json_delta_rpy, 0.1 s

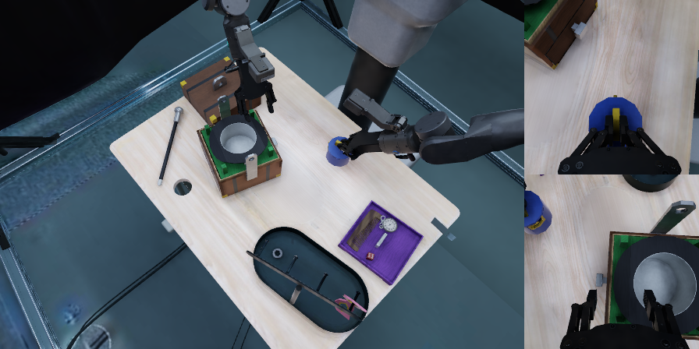R 384 -61 168, 17 52 -84, 96 -27 3, 56. L 266 123 112, 11 -63 -77, -98 -18 1, 8. Camera 731 332 879, -30 -33 -90, -74 67 0

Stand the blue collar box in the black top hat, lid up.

{"right": {"position": {"x": -7.0, "y": -7.9, "z": 3.7}, "rotation": {"roll": -1.1, "pitch": -1.0, "yaw": 1.1}, "grip": 0.86}, "left": {"position": {"x": 8.5, "y": -7.7, "z": 9.6}, "rotation": {"roll": 0.0, "pitch": 0.0, "yaw": 0.6}, "grip": 0.00}}
